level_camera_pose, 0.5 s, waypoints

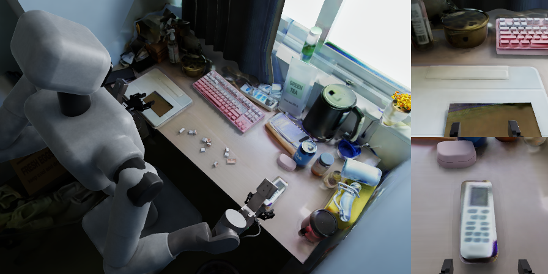R 202 965 303, 53 69 49, 68 0 -73, 70. L -258 968 775, 67 35 66, 70 1 -71, 52. Camera 1039, 0 86 51, 100 0 0
R550741326553569549568500427070 L436742444567535566570501429052

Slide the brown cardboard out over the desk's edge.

L437742443567535566571500429051
